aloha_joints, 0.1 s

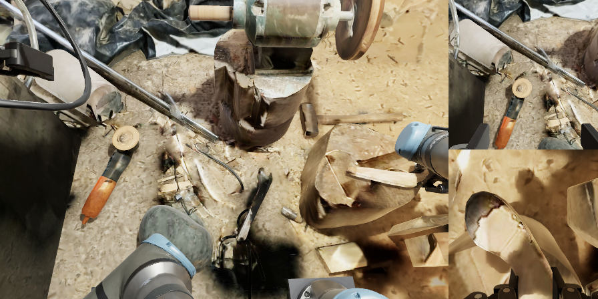R joints -119 -103 -128 -39 92 62, 325 -567 207, 0 0 -100, -100 2 0, 32. L joints -47 -54 -110 -85 73 41, 375 299 620, 48 1 -88, -3 -100 -3, 88. Camera 79 4 942, 44 -2 -90, -4 -100 1
[-0.818, -0.937, -1.914, -1.477, 1.274, 0.722, 1.00, -2.075, -1.799, -2.232, -0.681, 1.599, 1.078, 0.37]

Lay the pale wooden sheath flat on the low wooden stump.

[-0.818, -0.937, -1.914, -1.477, 1.274, 0.722, 1.00, -2.073, -1.803, -2.237, -0.672, 1.599, 1.080, 0.00]
